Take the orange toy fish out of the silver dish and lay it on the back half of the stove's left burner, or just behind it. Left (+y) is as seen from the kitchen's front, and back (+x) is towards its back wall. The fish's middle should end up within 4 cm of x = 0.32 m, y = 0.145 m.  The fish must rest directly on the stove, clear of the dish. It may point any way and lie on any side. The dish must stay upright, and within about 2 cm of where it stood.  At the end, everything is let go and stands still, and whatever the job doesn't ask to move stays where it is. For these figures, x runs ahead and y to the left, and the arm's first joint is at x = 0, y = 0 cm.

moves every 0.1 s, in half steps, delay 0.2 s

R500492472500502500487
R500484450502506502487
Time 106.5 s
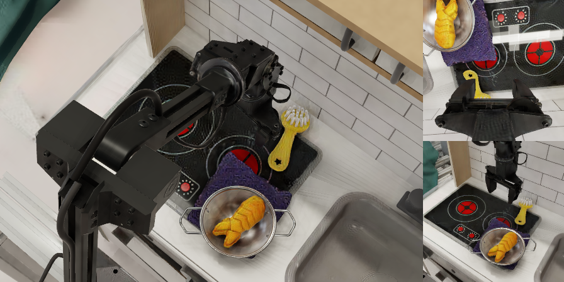C569 R510702336502600501429501570056

R503482434500508502493
R505484433502508500500
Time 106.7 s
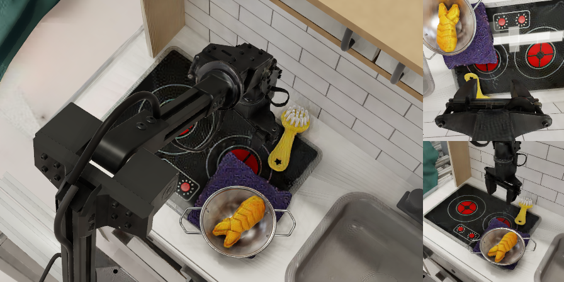C569 R509701331501600499429501570045

R505490435502508500500
R506494441502508500500
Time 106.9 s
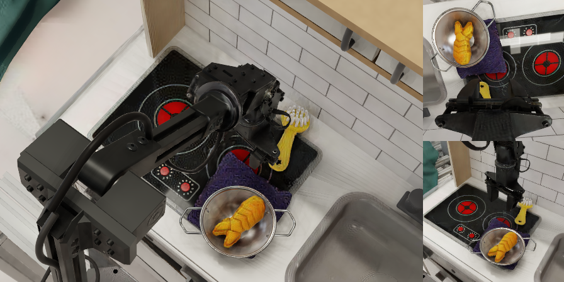C569 R509699323500600499431501572044

R507496463502506500500
R506502471
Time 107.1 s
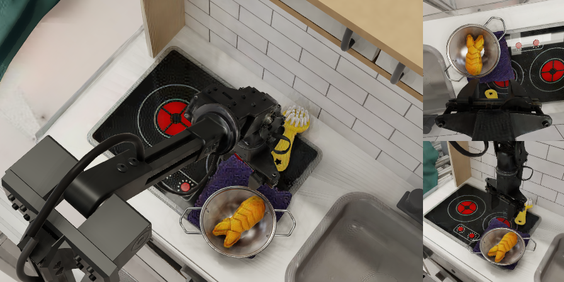C569 R509699317500600498432501574044

R504506474502504498500
R504506474502506500500
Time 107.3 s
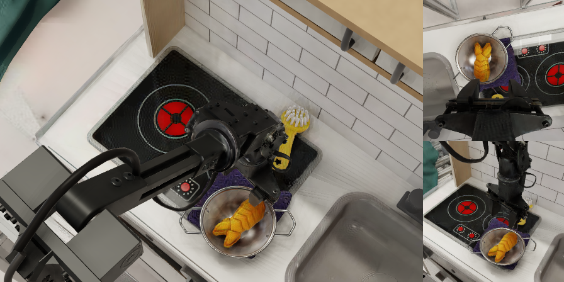C569 R509699314500600498433501574044

R507506479
R507504485
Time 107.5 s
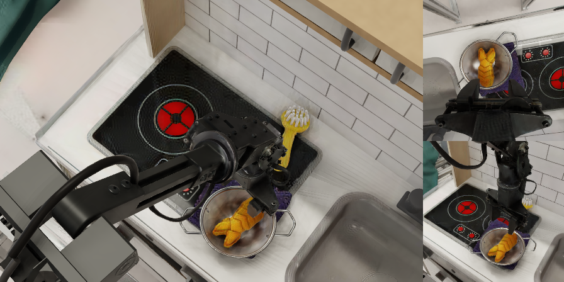C569 R508700310499600498434501575044

R508500493
R506504500
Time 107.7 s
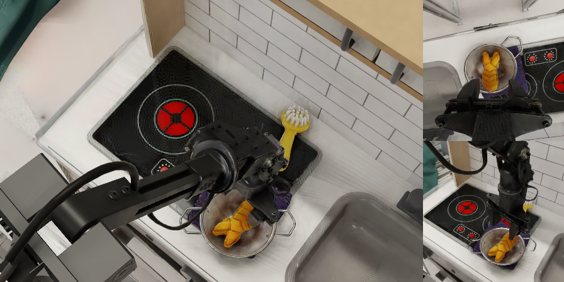C569 R508701308499600498435501576044

R506510502
R506512500
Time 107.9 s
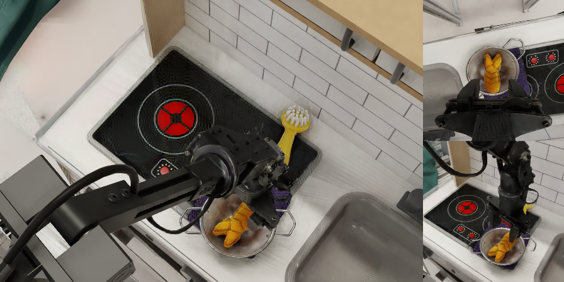C569 R508701308499600498435501576044

R506514500
R506512500
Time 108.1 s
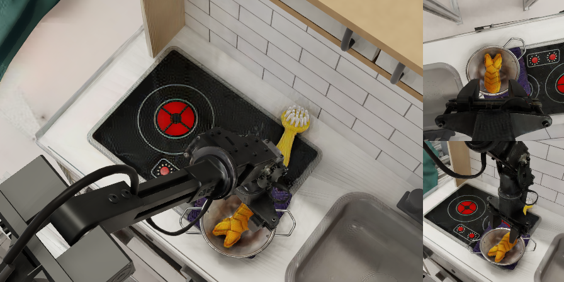C569 R509702308501600499434501575044

R506506502
R504502502
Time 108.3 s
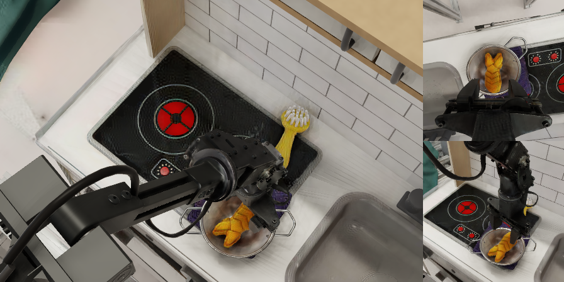C569 R509703308501600500434501575044

R506502504
R506502504
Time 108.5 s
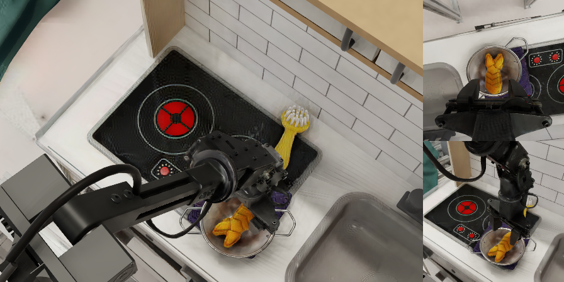C569 R509703307501600500434501575044

R506500504
R506500504
R504500504
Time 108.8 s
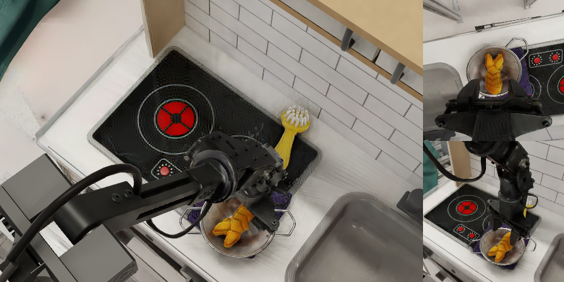C569 R509703307501600499434501575044

R502500504
hold
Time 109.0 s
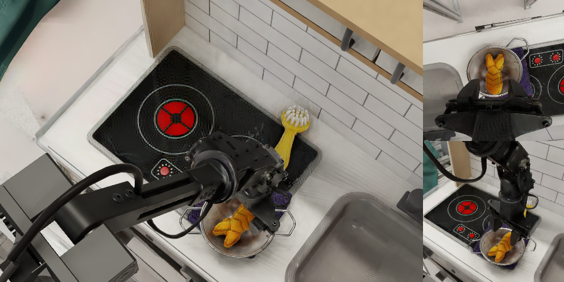C569 R509703307501600499434501575044

hold
R500516500
R500528500
R500528500
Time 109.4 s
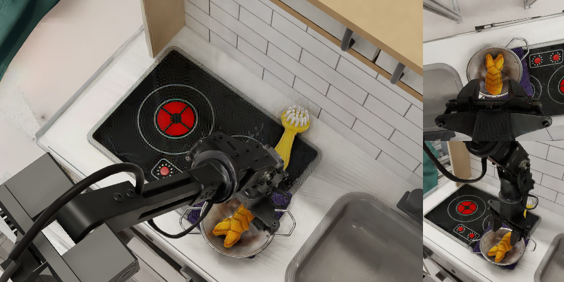C569 R510704308502600500434501575044

R498524498
R496518496
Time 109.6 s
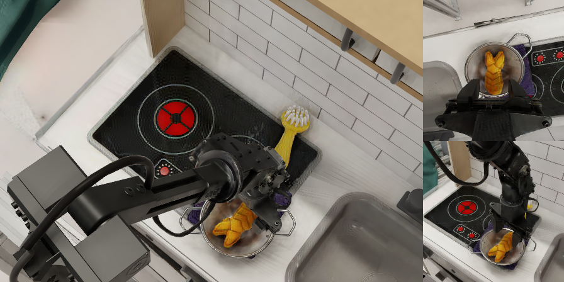C569 R510707308502600501434501575044

R496516496
R496516498
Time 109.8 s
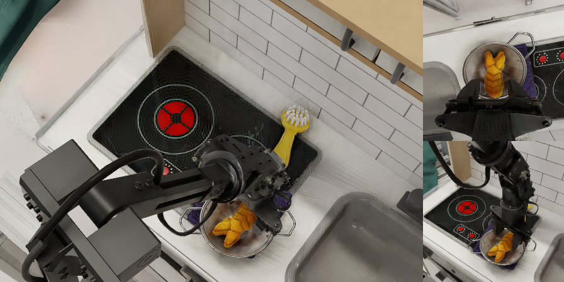C569 R510709308502600501434501575044

R496516498
R496516496
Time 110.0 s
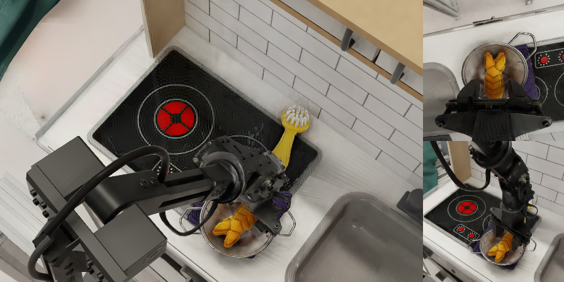C569 R510710308502600501434501575044

R496514496
R496510496498502502460
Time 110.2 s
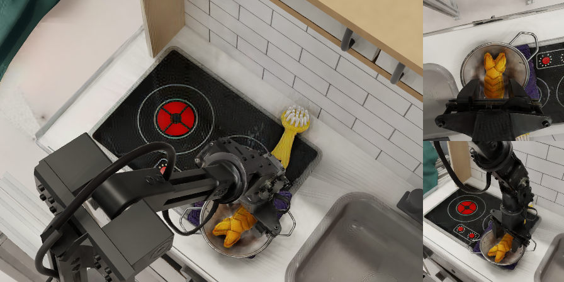C569 R510712308502600501434501576044

R496504498498502500460
R496500498500500500471
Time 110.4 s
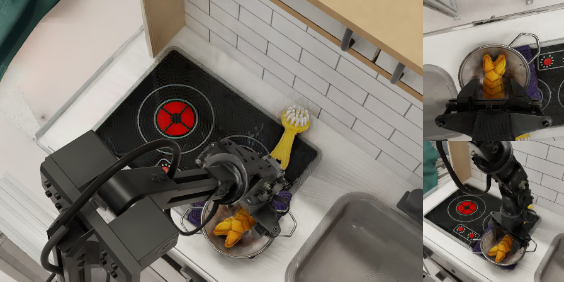C569 R510713308501600500434501575030

R498500498500498500473
R498500498500500500473
